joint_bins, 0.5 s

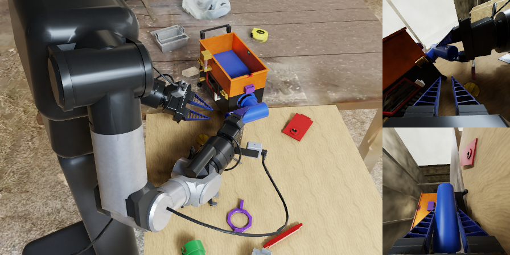R joints -1 -22 32 -82 -12 -27 4, 418 -72 94, 90 44 -1, -2 2 -100, 48. L joints 5 30 -46 -108 -58 14 43, 329 0 76, 76 -59 -28, -65 -66 -38, 28. Camera -108 -718 895, 32 61 -73, 89 -46 0

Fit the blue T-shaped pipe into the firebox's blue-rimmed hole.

128 131 128 128 128 130 125 6 128 128 128 128 128 128 128 69
